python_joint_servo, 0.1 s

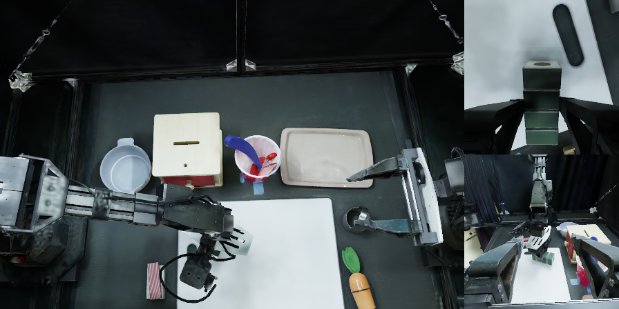R joints 0 -56 68 1 -14 1, -4 -166 307, -2 100 0, 100 1 -3, 63. L joints -2 19 13 0 59 110, -11 67 48, 0 3 -100, 40 92 3, 36. Camera -143 27 918, 35 0 -94, -3 -100 -2
right.servo_j([0.000, -0.969, 1.185, 0.023, -0.237, 0.019])
right.gripper.move(0.063)
left.servo_j([-0.039, 0.327, 0.233, 0.005, 1.026, 1.917])
left.gripper.move(0.036)

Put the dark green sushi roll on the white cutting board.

left.servo_j([-0.046, 0.344, 0.200, 0.003, 1.016, 1.909])
left.gripper.move(0.000)
